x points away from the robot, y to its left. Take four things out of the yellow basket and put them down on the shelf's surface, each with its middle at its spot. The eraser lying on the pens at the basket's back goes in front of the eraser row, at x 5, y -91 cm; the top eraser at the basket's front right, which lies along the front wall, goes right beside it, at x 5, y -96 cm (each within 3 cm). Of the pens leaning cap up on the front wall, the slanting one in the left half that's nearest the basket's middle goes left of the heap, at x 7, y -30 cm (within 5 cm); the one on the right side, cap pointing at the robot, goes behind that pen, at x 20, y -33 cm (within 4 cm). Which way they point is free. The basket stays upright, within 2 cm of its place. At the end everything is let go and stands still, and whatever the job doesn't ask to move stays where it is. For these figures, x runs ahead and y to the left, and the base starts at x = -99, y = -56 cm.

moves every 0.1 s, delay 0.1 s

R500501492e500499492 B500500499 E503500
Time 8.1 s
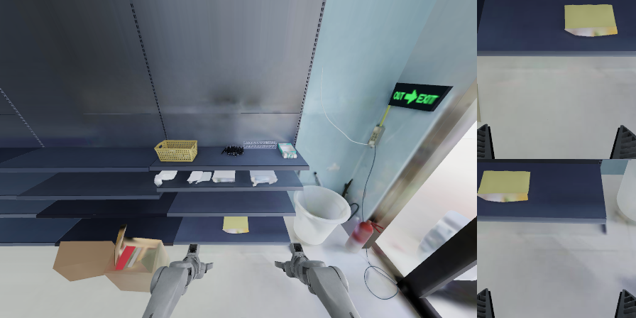C530 R562722347502587550600498500119e550613229 L446722346498588548600502499119e436614230 E500530

R500503471e500496473
R500504448e501490452
R499503434e501484441
R499500437e501481445
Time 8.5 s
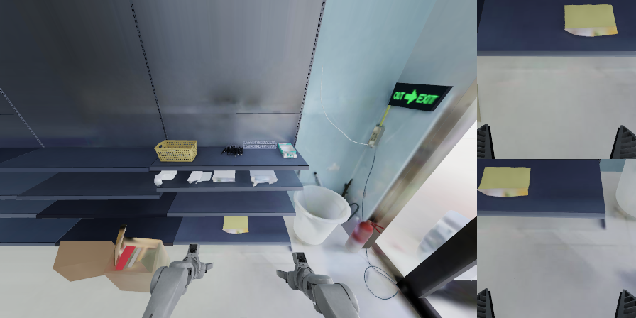C530 R562722334502586550600498500119e550611219 L446722346498588548600502499119e436614230 E500530

R498498455e500485462
R498499479e500492482
R498499494
R499499500
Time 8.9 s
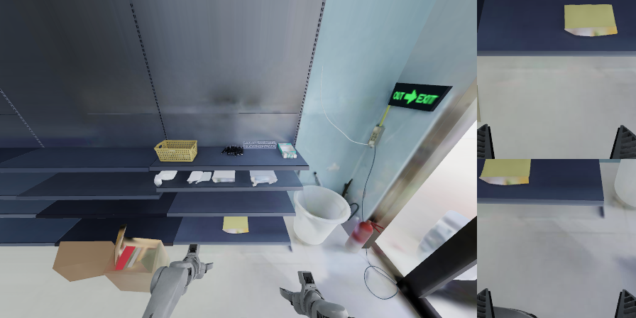C530 R562722319502587549600498500119e550607206 L446722346498588548600502499119e436614230 E500530

hold
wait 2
L500499500500500500460
L500499500500500500460
L500499500500500500460
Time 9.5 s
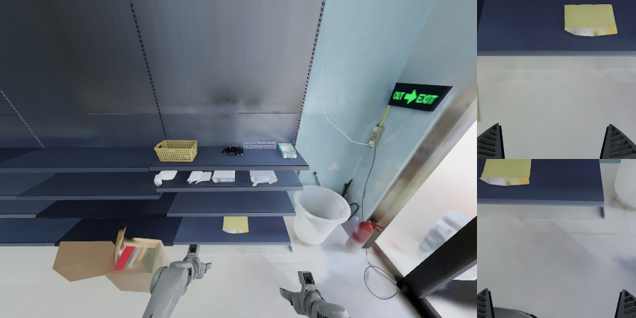C530 R562722319502587550600498500119e550607205 L446722346498588548600502499087e436614230 E500530

L500500500500500500461
L500500500500500500471
L500500500500500500494
hold
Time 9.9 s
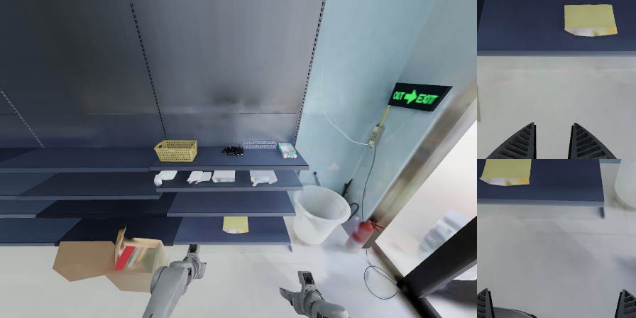C530 R562722319502587550600498500119e550606205 L446722346498588548600502499034e436614230 E500530

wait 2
L502498504501501500500e499500502
L510491515502503499500e497500508
L520482531504507499500e494501517
L529472545506511498500e490500526
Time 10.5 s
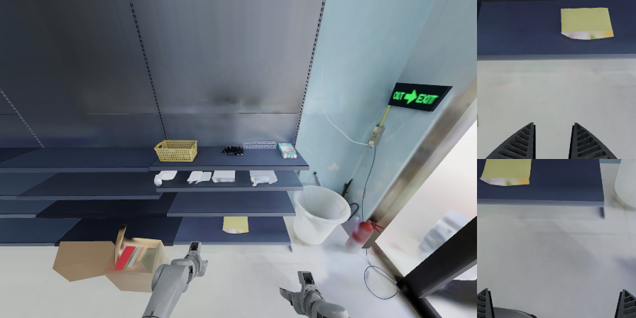C530 R562722319502587550600498500119e550606205 L449720350501587550600502496035e435614233 E500530

L536463556508514498500e487498534
L541454562509516499500e484496542
L545447564510519500500e482492548
L545442562510521501500e479487553
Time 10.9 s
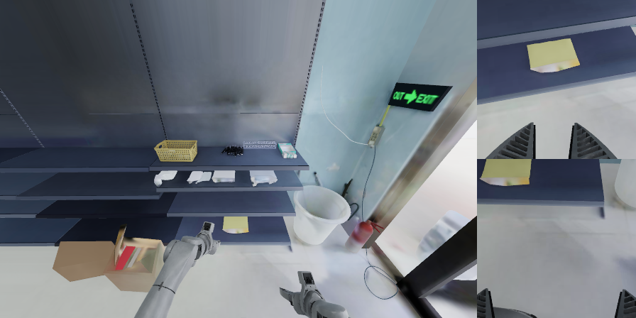C530 R562722319502587550600498500119e550606205 L467704372515581557597500474035e430612248 E500530

L542440557509523503500e478481557
L536441551509523506500e477474560
L525443545508523509500e475466560
L512448537505522511500e474459559
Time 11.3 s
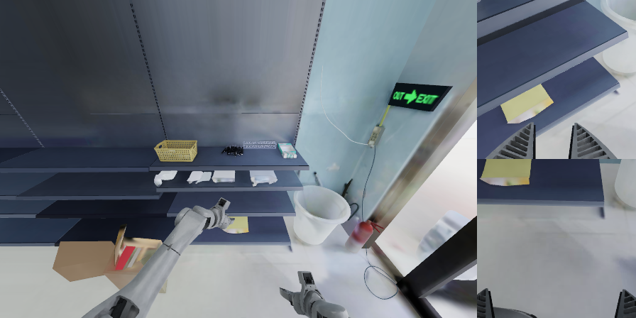C530 R562722319502587550600498500119e550606205 L487682391532575558582509444035e422604270 E500530

L495453533504520514500e474451556
L477458528502517516500e473445550
L456461525500514518500e473439543
L436461523499510519500e472434535
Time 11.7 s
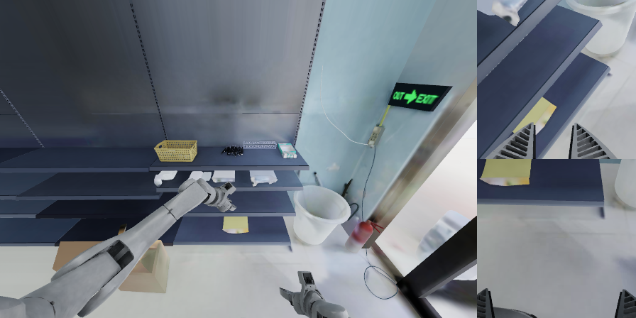C530 R562722319502587550600498500119e550606205 L487667399533580550558524422035e412585291 E500530

L418460521497505519500e472431527
L402457517496500519500e473430518
L392452510495496517500e473430508
L386448502494492515500e474433498
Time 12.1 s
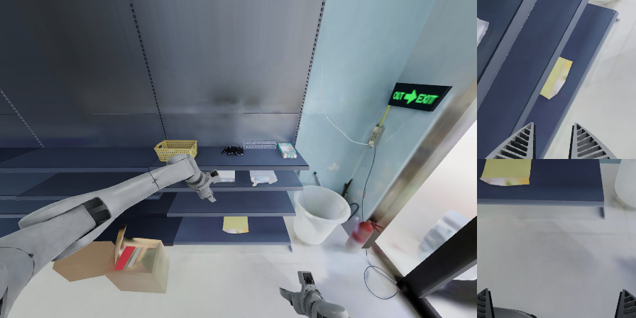C530 R562722319502587550600498500119e550606205 L456655402514590541544531416035e402559300 E500530

L384445493493488512500e475437490
L388444483493486509500e476441483
L396445473494484505500e477447476
L407447466494482502500e478454471
